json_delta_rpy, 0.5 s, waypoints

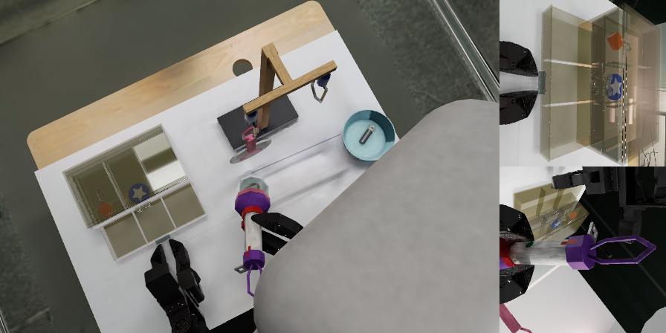R 192 37 159, 77 64 1, 40 -49 78, 30. L 241 228 22, 74 1 -68, 1 -100 0, 18. Camera 157 65 1023, 16 -8 -98, -44 -90 0

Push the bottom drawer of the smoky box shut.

{"right": {"position": {"x": 0.3, "y": 0.2, "z": -0.6}, "rotation": {"roll": 2.4, "pitch": 4.5, "yaw": -1.1}, "grip": 0.00}, "left": {"position": {"x": 25.1, "y": 1.8, "z": 2.3}, "rotation": {"roll": -0.1, "pitch": -0.6, "yaw": 0.1}, "grip": 0.18}}
